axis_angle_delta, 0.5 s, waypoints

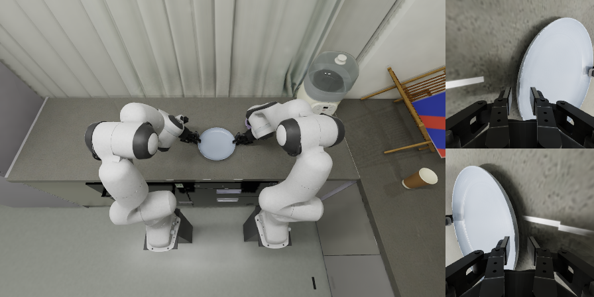R 448 -126 28, 1 67 -75, 0 -75 -67, 26. L 451 124 43, -1 -57 -82, -2 -82 57, 26. Camera -186 1 1137, 47 -3 -88, -3 -100 2

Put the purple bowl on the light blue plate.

right position: 0.6 -6.5 6.8; rotation: -0.74 0.04 -0.67 4.0; gripper: 4.6
left position: 2.3 6.7 5.5; rotation: 0.40 -0.04 -0.91 18.6; gripper: 4.0
